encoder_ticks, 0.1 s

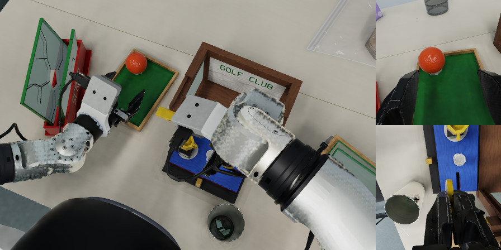R joints -116 -33 80 4 55 77 54, 262 -12 134, -6 12 -99, 100 -6 -7, 5. L joints -26 77 -53 -20 -62 -12 41, 329 214 66, 96 -2 -29, -6 -99 -13, 60. Camera 99 -34 681, 32 17 -93, 46 -89 0
729,1669,2961,2096,2676,2923,2667,5,1751,2927,1441,1824,1341,1910,2510,60

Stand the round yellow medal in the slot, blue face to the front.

777,1753,3051,2098,2614,2940,2606,0,1681,2874,1472,1976,1204,1935,2384,61
